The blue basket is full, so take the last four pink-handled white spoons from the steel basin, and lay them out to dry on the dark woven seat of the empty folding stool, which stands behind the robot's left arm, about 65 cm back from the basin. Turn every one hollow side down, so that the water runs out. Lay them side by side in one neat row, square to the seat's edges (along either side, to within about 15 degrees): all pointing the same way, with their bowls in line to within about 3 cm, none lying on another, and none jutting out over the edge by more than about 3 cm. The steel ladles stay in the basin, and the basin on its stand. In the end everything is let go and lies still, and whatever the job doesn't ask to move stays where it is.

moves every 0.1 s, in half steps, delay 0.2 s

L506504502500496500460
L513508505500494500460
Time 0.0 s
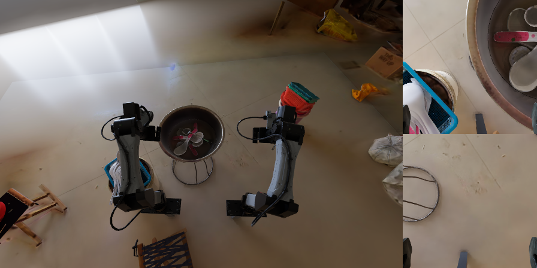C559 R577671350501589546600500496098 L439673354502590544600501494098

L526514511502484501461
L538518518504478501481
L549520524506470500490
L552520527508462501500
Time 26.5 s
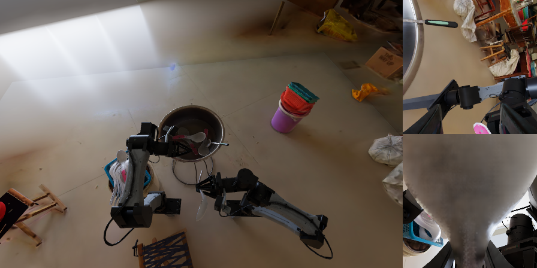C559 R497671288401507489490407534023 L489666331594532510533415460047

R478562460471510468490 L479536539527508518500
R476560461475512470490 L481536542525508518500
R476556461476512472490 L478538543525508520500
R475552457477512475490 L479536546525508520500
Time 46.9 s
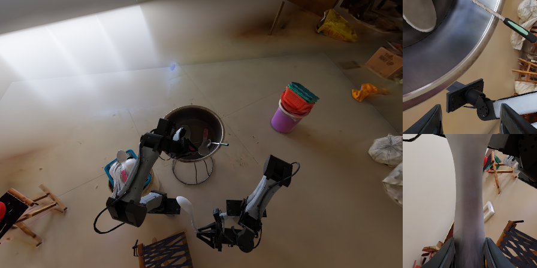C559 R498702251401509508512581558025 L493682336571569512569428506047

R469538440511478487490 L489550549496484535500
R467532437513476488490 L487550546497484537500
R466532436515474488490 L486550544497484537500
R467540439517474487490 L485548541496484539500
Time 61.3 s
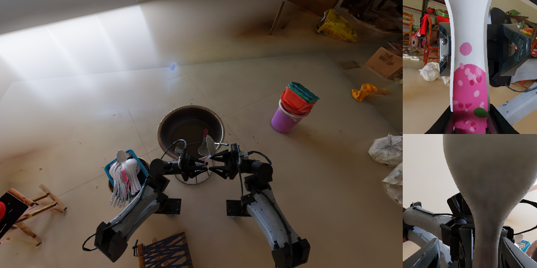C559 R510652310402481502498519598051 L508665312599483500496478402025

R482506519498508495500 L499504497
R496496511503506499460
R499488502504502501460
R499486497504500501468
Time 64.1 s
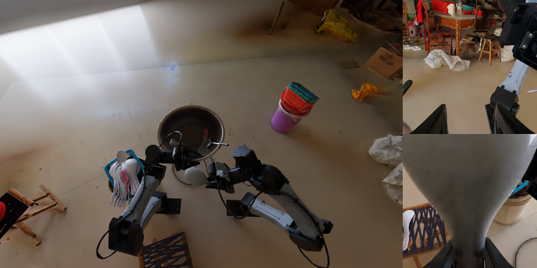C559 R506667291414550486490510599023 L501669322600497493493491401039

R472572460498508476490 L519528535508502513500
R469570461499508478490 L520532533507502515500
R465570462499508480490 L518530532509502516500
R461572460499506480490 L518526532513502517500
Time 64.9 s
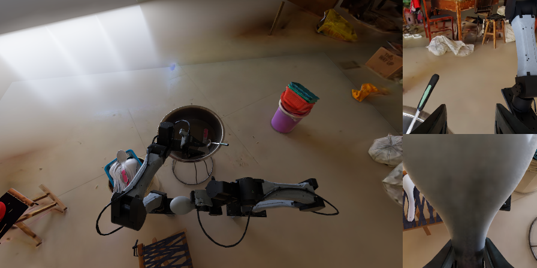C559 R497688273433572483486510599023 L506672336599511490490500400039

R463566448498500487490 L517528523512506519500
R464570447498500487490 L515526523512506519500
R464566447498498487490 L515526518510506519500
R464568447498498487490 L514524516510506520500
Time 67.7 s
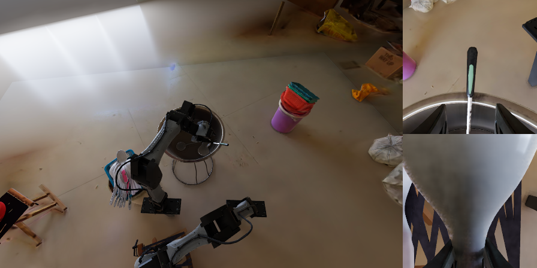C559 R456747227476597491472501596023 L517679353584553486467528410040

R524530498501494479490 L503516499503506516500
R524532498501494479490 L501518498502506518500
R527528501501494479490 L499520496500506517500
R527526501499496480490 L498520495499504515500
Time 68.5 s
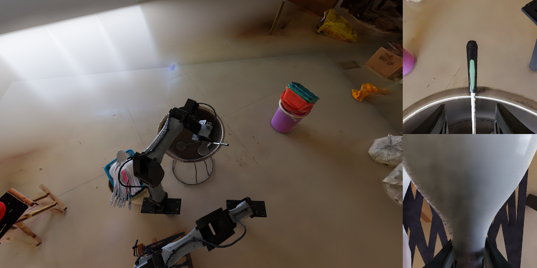C559 R454750226480598493469500595023 L518679354578561487461531413040

R526518505498498487490 L500512494494502504500
R521516506500498489490 L499508496
R515512505501500492490
R509506503
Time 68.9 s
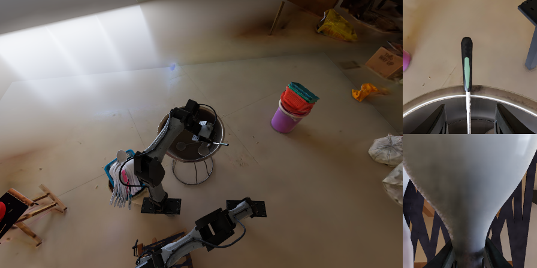C559 R457751226485598492468503595023 L518681353577563485460528413040

R505506504
hold
hold
hold
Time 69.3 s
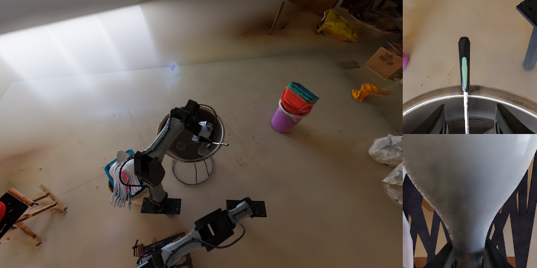C559 R458752226488599492468503595023 L518681353576563484459527413040

R501510496 L516510502
R505522493 L529522502
R509540488499504502490 L548538503
R506554483499506502490 L557554501
R504554478499506504490 L556556503496494499500
R499546474497504508490 L552550508498492499500
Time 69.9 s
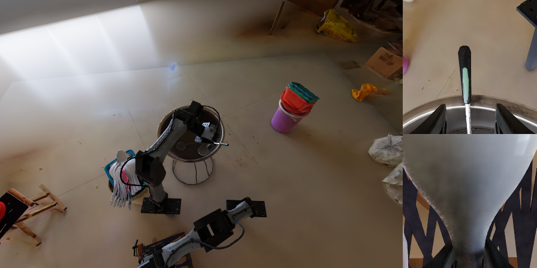C559 R460756227490599493469503595023 L523684351576563483457529414040

R493532478497504508490 L541536511499492497500
R487522483497502509490 L534526512501492498500
R484514486497502509490 L520518509501494498500
R487510489497502508490 L512514509
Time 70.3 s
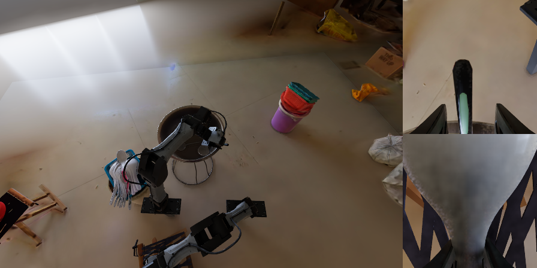C559 R462764225491599494470503595023 L530691350576562482457528414040

R491506490498502506490 L504512508498494499460
R493504491 L502512505497496501460
R495500492501502504514 L501512503497496501484
R495500492501502504510 L501512503497496501489
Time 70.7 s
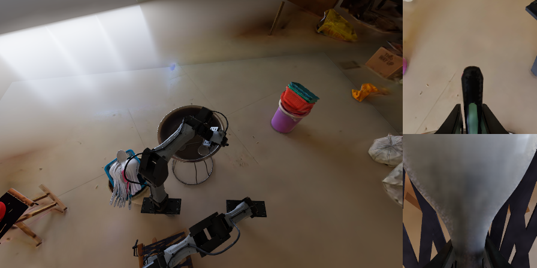C559 R461766225489599493470504595023 L532691351577562484459529414014

R494490494501502504509 L501512503497496501489
R496480494 L499510502497498501489
R499458497 L499498504497496501490
R499434497 L498486510497494503490
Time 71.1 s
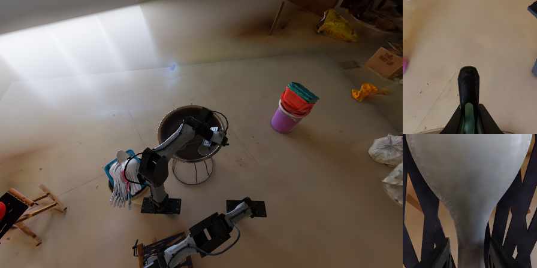C559 R461766224488599492471504596033 L533692352577562485460529413011

R506400502499500504518 L499464525494486504490
R506368500498500506518 L498440542493478508490
R510348502497500508510 L493424559491470507490
R521348508497500508500 L485420565490464509490
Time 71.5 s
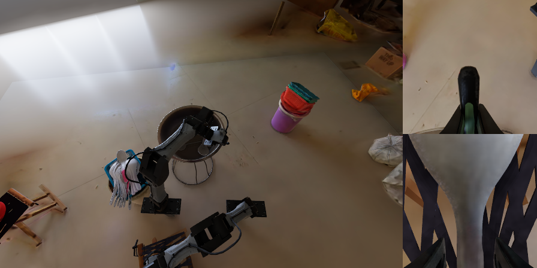C559 R463762225491599494471503596046 L533691354576563486462526411011

R528368510 L470442572485456512490
R534386512 L462462576483452513490
R529414513 L456482575480452514490
R524432511 L452490578482452515490
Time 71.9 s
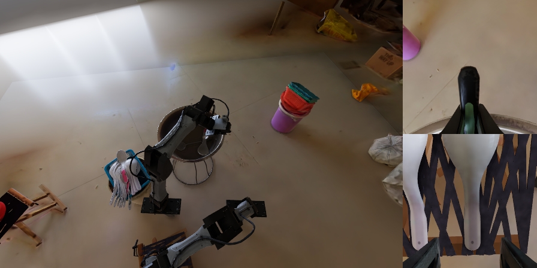C559 R465743226487599492471504596051 L533680364576565497477522405011

R514450507 L451498578483452513490
R508458503 L447504576485452512490
R501460498 L446510572487452512490
R499460497498500506500 L446512574490454511490
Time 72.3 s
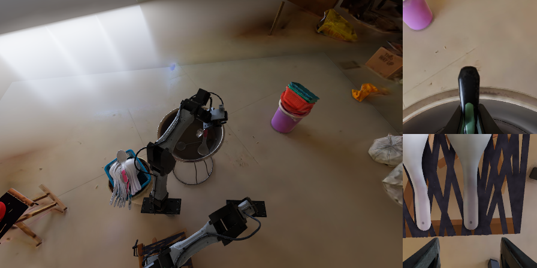C559 R469737228490599493471503596051 L527681377570571508499512401011

R497460497497500508500 L447514575490454511490
R495458496497500508500 L446516574490454509490
R493462495497500508500 L444520571492456510490
R495474496498500506500 L443522569492456510490
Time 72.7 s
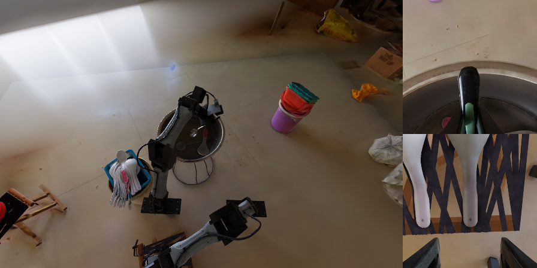C559 R469736228490599494471503596051 L520687387562577517521505402011

R498492499 L443522569494456511490
R501504503 L446524568497456509490
R501506503 L447524564497458509490
R502506501 L450524563497458508490
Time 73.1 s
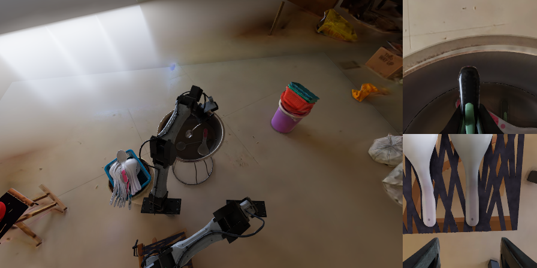C559 R468732227487599492471504596051 L512694396552582523541499409011

R500506500 L454522558499462508490
R500506500 L459516553500466506490
R500506500 L467506545502470505490
R500506500 L470502542505472504490
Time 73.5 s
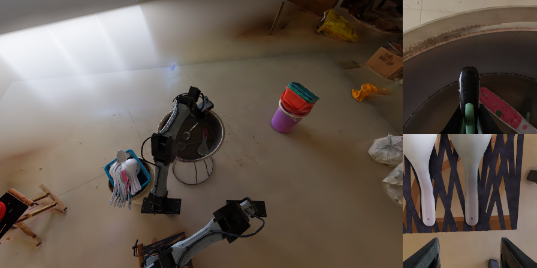C559 R468732227487599492471504596051 L505703402542587526558497418011

R500506500 L474498537505476504490
R500506500 L477498534505478504490
R500504500 L478502530503480503490
R500504500 L481500529505482504490
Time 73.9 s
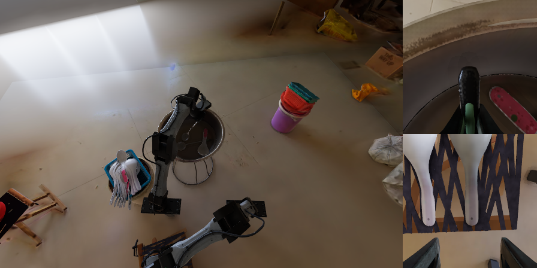C559 R468732227487599492471504596051 L502706406536589529567497426011

R500504500 L482494525505482504490
R500504500 L485494524505482504490
R500504500 L487496523505482504490
R500504500 L492496521505484504490
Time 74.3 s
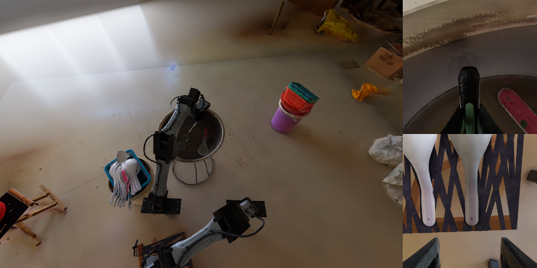C559 R468732227487599492471504596051 L501709407531590530573497432011

R500504500 L495494519506486502490
R500504500 L495492519506488502490
L492492521508490503490
L492490521508494503490
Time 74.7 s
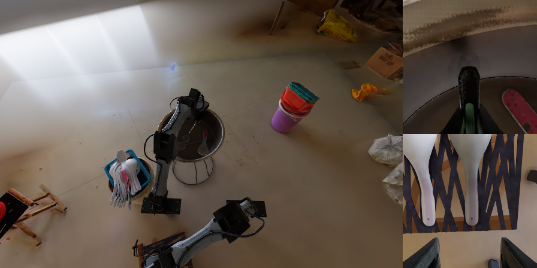C559 R468732227487599492471504596051 L500711407529591530577497436011

L494490521508496503517
L494492521508496503517
L494490521508496503514
L496488516506498500500
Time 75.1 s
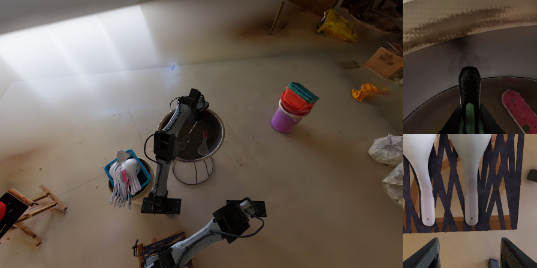C559 R468732227487599493471503596051 L500711408527591530578497438020

L498484510507500498500
L501488504
L500494500
L501496496
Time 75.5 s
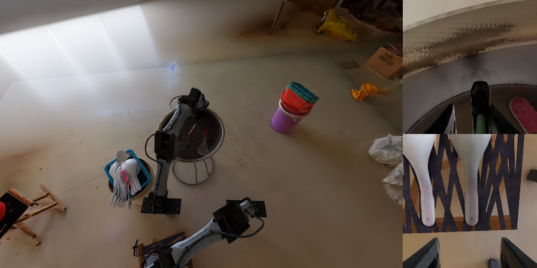C559 R468732227487599493471503596051 L499711410526591533579500439027

L499496496
L500496494
L500496494
L500496494
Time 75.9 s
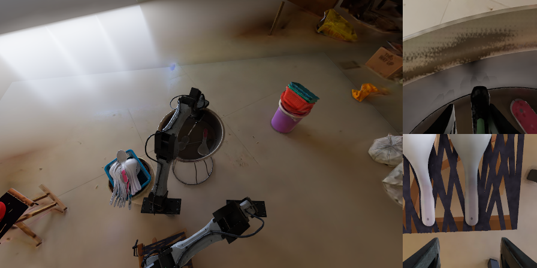C559 R468732227487599493471503596051 L499710411526590534579500439027

L499492496
L499490496
L501488498
L501488498
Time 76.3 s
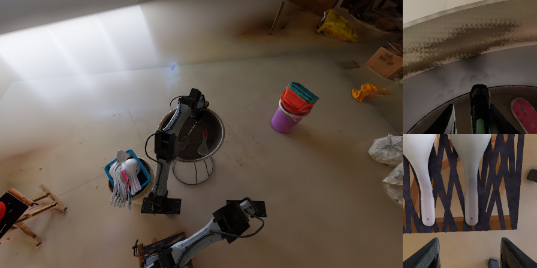C559 R468732227487599493471503596051 L499712410526591533579500439027

L503490499
L503494499
hold
hold
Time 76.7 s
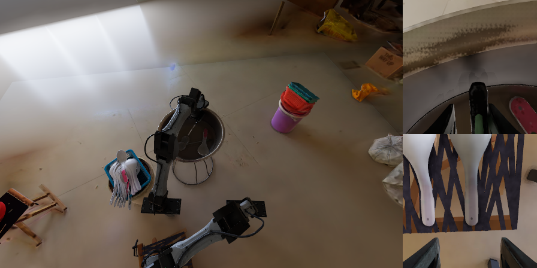C559 R468732227487599493471503596051 L499710410526590534579500439027

hold
L497492497
L494484494
L494472481497494501500
L495464468496490501500
L498464452491482501521
L500470441489472500521
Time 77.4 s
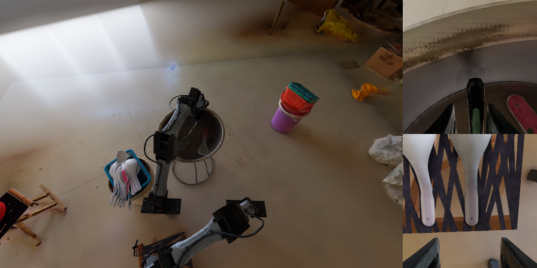C559 R468732227487599493471503596051 L499708409527590534579499439027

L511496428484466503511
L517518423482462504500
L515530435482462504500
L511532447484462503500
